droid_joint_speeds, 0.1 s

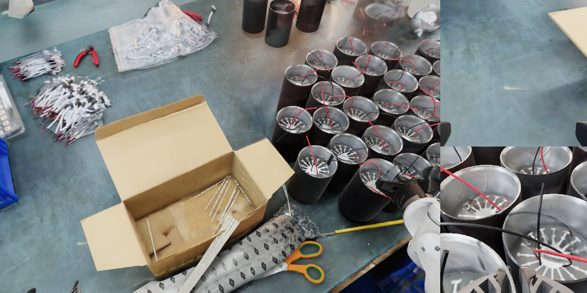R joints -130 -74 128 -144 70 44 -53, 274 -472 178, 61 -53 -59, -69 -72 -8, 9. L joints 117 -81 -124 -133 7 50 -50, 349 311 135, 77 -19 -61, -24 -97 0, 82. Camera 113 46 828, 52 -22 -83, -38 -92 0

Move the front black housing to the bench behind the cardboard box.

[-0.56, 0.30, 0.75, 0.08, 0.18, 0.13, 1.19, 1.00, 0.00, 0.00, 0.00, 0.00, 0.00, 0.00, 0.00, 0.00]
